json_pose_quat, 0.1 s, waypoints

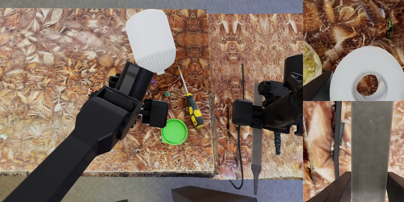R 251 -352 44, 0 1 -100, -38 -93 -1, 21. L 360 -22 74, 39 -14 -91, -34 -94 0, 46. Camera 172 -36 636, 33 -7 -94, -20 -98 0
{"right": {"position": [0.251, -0.352, 0.044], "rotation": [0.003, -0.982, 0.191, 0.002], "gripper": 0.021}, "left": {"position": [0.360, -0.022, 0.074], "rotation": [0.036, 0.963, -0.168, 0.208], "gripper": 0.046}}

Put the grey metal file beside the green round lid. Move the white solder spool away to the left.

{"right": {"position": [0.249, -0.291, 0.066], "rotation": [0.005, -0.935, 0.355, 0.003], "gripper": 0.000}, "left": {"position": [0.377, 0.067, 0.082], "rotation": [0.037, 0.962, -0.172, 0.209], "gripper": 0.038}}
